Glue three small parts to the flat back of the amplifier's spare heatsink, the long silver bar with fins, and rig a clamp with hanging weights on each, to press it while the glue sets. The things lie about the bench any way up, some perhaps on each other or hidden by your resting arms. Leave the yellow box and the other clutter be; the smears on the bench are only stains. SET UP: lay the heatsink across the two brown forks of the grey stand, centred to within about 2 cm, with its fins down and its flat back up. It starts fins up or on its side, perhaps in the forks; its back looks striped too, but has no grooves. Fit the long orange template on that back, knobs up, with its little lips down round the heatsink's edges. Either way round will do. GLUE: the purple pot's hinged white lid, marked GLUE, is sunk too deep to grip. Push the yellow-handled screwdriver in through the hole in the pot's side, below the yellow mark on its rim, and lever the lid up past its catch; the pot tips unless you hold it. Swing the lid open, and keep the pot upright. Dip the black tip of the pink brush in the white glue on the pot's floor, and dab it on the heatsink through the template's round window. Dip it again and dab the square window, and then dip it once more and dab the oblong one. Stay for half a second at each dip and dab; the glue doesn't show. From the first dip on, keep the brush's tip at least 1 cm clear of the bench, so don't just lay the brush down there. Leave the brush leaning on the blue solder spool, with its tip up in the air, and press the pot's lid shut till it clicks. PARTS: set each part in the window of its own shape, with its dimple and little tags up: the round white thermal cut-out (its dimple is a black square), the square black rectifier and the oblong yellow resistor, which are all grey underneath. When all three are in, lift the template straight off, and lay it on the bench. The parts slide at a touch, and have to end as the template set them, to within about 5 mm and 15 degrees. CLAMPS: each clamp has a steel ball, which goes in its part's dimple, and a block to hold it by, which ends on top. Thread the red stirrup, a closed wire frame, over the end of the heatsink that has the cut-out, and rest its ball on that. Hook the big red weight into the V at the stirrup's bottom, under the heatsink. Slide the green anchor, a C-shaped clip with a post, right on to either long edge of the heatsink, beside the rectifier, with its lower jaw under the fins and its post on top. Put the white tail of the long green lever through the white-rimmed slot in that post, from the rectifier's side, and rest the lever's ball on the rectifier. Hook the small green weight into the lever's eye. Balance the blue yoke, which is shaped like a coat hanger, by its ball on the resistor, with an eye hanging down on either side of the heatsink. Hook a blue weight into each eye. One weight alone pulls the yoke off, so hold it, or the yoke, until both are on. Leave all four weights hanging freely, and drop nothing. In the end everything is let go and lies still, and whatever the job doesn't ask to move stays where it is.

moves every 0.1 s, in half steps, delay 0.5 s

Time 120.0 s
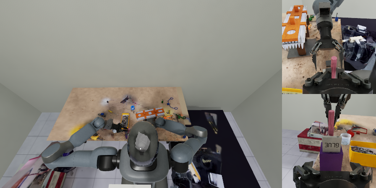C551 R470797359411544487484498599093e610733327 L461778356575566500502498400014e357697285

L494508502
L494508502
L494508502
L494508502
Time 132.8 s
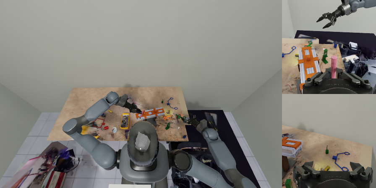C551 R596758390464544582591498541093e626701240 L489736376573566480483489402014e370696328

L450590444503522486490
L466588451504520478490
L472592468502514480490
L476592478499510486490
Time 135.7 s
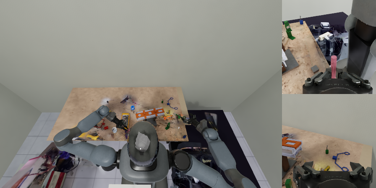C551 R596758390464544582591498541093e626701240 L461766355565567465455497411013e362699310

L605450540497484490490
L615454539495482488490
L619454540495482486490
L621458538493482485490
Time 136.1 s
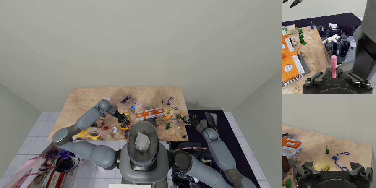C551 R596758390464544582591498541093e626701240 L471750361566569471464496407013e363696314

L621458540493482485490
L619462548495482488490
L616466553497484488490
L611476567501486490490
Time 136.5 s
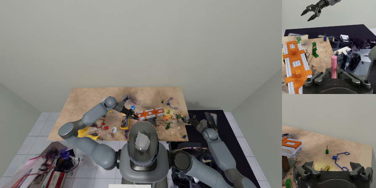C551 R596758390464544582591498541093e626701240 L493741370575562479477495403013e369698326

L608486581505486492490
L590494581506488494490
L574498574506490494490
L557504565506492496490
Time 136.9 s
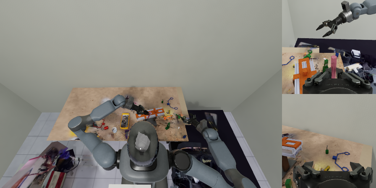C551 R596758390464544582591498541093e626701240 L518735380583555488490492401013e380701340

L550506552504494496490e544490532
L530524532e525490518
L513540515
L506536504
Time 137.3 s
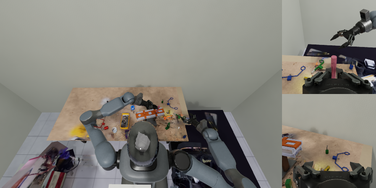C551 R596758390464544582591498541093e626701240 L536734396585553497499497400013e393704352

L506524498
L504506498
L502506496e500492502
L502506496e500490502
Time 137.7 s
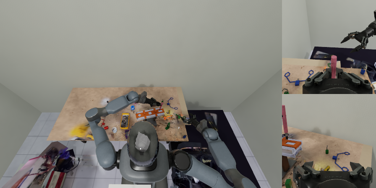C551 R596758390464544582591498541093e626701240 L542740403586552501502499400013e399704356

L502504496
L500504496
L500504496
L500504496
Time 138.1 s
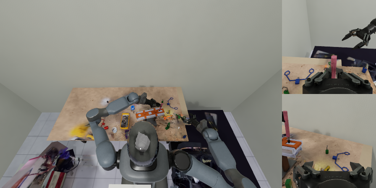C551 R596758390464544582591498541093e626701240 L543742404586551501502499400013e400705356

L500504496
L502504496
L502504496
L500506496
L500506496
L500484498502500502490
L500464498
L492458501510506501490
L486460505518510499490
L471486512532516505490
L461508513544522507490e477468488
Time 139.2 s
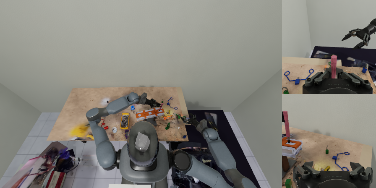C551 R596758390464544582591498541093e626701240 L543742404586552501502499400013e399703356

L455520514548524508490
L453522514550524508490
L453522514549524510490
L453522512549524510490
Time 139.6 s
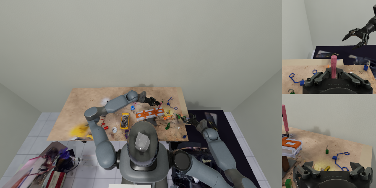C551 R596758390464544582591498541093e626701240 L539737406584554503496513401014e397699355

L455520514550526508490
L455522514550526508490e474512478
L455522516549524510490e474516476
L455520514548524508490
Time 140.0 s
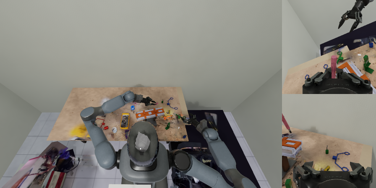C551 R596758390464544582591498541093e626701240 L528743410581558510478546414014e392695352

L457518513548524508490
L453526514548524508490
L457526513546524508490
L455528512543522509490
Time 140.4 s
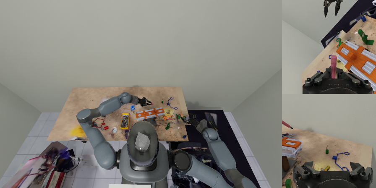C551 R596758390464544582591498541093e626701240 L517750415579559518460571442014e386695347

L455528512541522509490
L453530512537522509490e482526476
L453534514535522509490e486526479
L453530516536522507490
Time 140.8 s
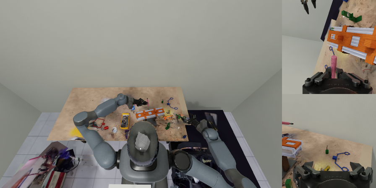C551 R596758390464544582591498541093e626701240 L507754420579556525448583478013e381698342

L451532516536522507490
L447536516533520509490
L441542515533522511490
L438546517535524511490
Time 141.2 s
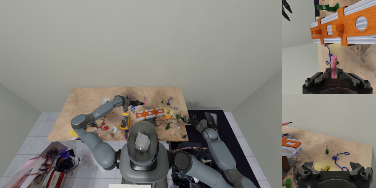C551 R596758390464544582591498541093e626701240 L497761423579554528441580512013e378701338

L428554522539524513490
L422560522541526513490e502500502
L416566523541528515490
L412568525541530517490
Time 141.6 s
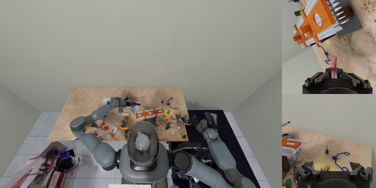C551 R596758390464544582591498541093e626701240 L487768426581552529441569542013e376704335

L412566527543530517490
L408572527543528517490
L418564524537524515490
L430556523533522513490
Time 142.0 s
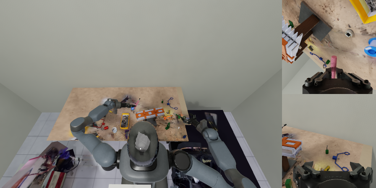C551 R596758390464544582591498541093e626701240 L472780429581551527447545572013e376705335

L448540520525516510490
L461530515517510507490
L481512511508504503490e506518500
L496504506e502512498
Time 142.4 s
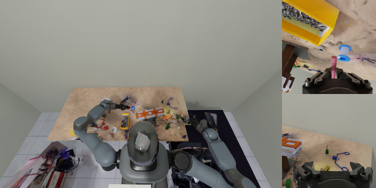C551 R596758390464544582591498541093e626701240 L455793433581553525462515592013e379708337

L506494506
L507492507
L508494505
L506494504
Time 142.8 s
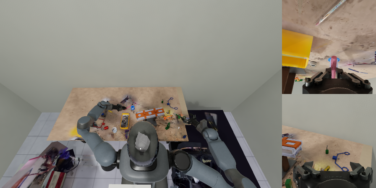C551 R596758390464544582591498541093e626701240 L447800435580554524471500596013e381711339

L504494504
L504496504
L502498502
hold
hold
